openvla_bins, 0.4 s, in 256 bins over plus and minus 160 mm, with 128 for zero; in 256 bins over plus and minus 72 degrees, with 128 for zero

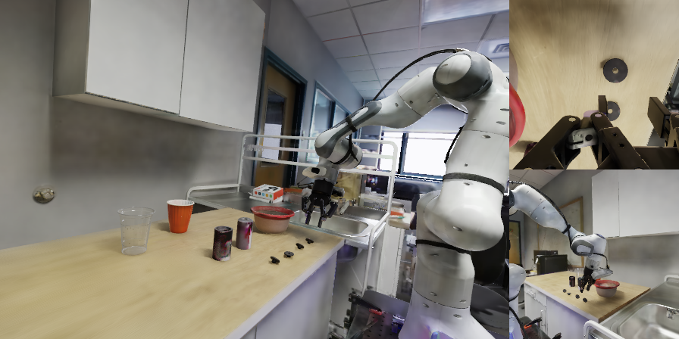R 221 201 921, -32 91 -27, 80 10 -59, 46. Camera 464, 9 -99 -6

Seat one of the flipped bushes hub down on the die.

135 148 142 111 126 140 132
